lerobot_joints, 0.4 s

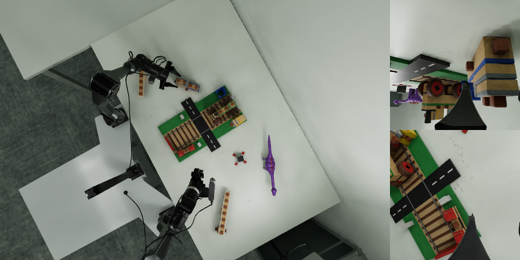R joints 33 69 -56 -5 58 66, 242 -164 199, 39 17 -90, -45 -82 -35, 47. L joints 29 102 -47 -73 52 -51, 360 309 65, 54 -55 -64, 71 70 -1, 55. Camera 294 -5 1331, 2 4 -100, 88 -47 0
{"right_j1.pos": 32.5, "right_j2.pos": 68.6, "right_j3.pos": -56.2, "right_j4.pos": -4.8, "right_j5.pos": 57.6, "right_j6.pos": 66.0, "right_grip.pos": 48, "left_j1.pos": 29.2, "left_j2.pos": 102.4, "left_j3.pos": -46.7, "left_j4.pos": -73.2, "left_j5.pos": 51.7, "left_j6.pos": -50.6, "left_grip.pos": 55}

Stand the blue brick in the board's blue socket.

{"right_j1.pos": 45.8, "right_j2.pos": 78.6, "right_j3.pos": -59.5, "right_j4.pos": -11.8, "right_j5.pos": 58.9, "right_j6.pos": 71.9, "right_grip.pos": 43, "left_j1.pos": 26.5, "left_j2.pos": 105.0, "left_j3.pos": -47.5, "left_j4.pos": -76.2, "left_j5.pos": 49.3, "left_j6.pos": -47.9, "left_grip.pos": 56}
